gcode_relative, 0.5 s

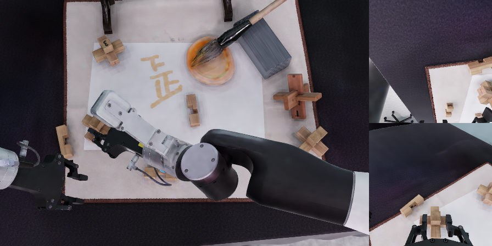R 401 154 79, 48 73 -48, 84 -54 1, 32. L 282 191 103, -7 -54 -84, 99 -12 -1, 32. Camera 143 -5 860, 31 1 -95, -3 -100 -2

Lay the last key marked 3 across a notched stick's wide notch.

T1 G91 G1 X-23.8 Y-79.9 Z-2.2 A2.0 B-1.2 C-23.6 S32.4
T2 G91 G1 X29.4 Y-48.0 Z-11.8 A-0.2 B0.1 C0.1 S32.5
